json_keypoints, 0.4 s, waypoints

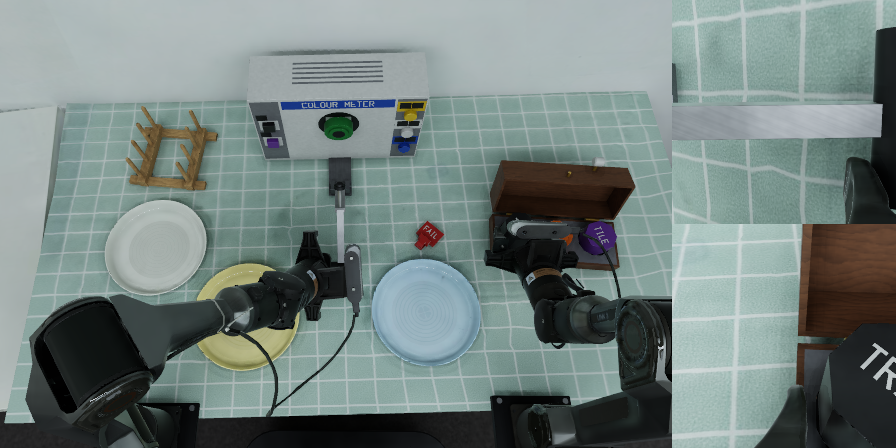R 313 -306 48, 81 -4 -59, -5 -100 0, 65. L 263 32 33, 48 -23 -85, -87 -1 -49, 18. Camera 3 -5 858, 38 2 -92, 0 -100 -2
{"right": {"points": [216.3, -301.3, 118.8, 315.3, -263.6, 48.2, 311.2, -348.7, 48.4]}, "left": {"points": [205.8, 59.4, 134.8, 246.7, 31.9, 23.8, 279.6, 32.1, 42.3]}}

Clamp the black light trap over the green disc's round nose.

{"right": {"points": [227.7, -301.0, 112.8, 327.8, -262.5, 43.8, 323.5, -348.6, 43.4]}, "left": {"points": [204.9, 58.9, 133.5, 252.5, 31.0, 26.5, 270.0, 31.2, 36.1]}}
